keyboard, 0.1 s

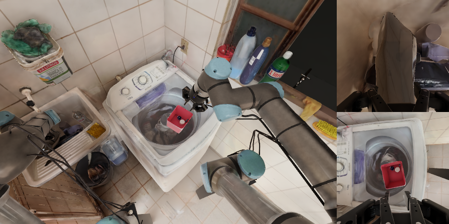R 101 648 438, -18 97 19, 67 26 -70, 36. L -725 932 345, 4 100 -4, 72 0 69, 72. Camera 1081, 0 85 53, 100 0 0

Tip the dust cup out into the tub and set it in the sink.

R> x1 L> x34
